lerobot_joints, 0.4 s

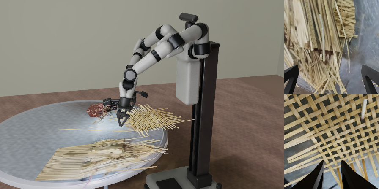R joints -39 56 -67 -117 -48 -14 -69, 330 -110 62, 0 0 -100, 33 94 0, 23. L joints -85 26 -108 -50 105 43 -12, 507 269 160, 20 -5 -98, -29 -96 -1, 89. Camera 910 1703 847, -32 -88 -34, -94 34 0
{"right_j1.pos": -39.3, "right_j2.pos": 55.9, "right_j3.pos": -67.4, "right_j4.pos": -117.4, "right_j5.pos": -48.4, "right_j6.pos": -14.4, "right_j7.pos": -69.3, "right_grip.pos": 26, "left_j1.pos": -84.9, "left_j2.pos": 26.3, "left_j3.pos": -107.8, "left_j4.pos": -50.4, "left_j5.pos": 105.4, "left_j6.pos": 43.1, "left_j7.pos": -11.6, "left_grip.pos": 99}

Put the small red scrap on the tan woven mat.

{"right_j1.pos": -40.5, "right_j2.pos": 57.7, "right_j3.pos": -61.6, "right_j4.pos": -107.7, "right_j5.pos": -46.4, "right_j6.pos": -25.9, "right_j7.pos": -64.4, "right_grip.pos": 26, "left_j1.pos": -84.9, "left_j2.pos": 26.3, "left_j3.pos": -107.8, "left_j4.pos": -50.4, "left_j5.pos": 105.4, "left_j6.pos": 43.1, "left_j7.pos": -11.6, "left_grip.pos": 100}
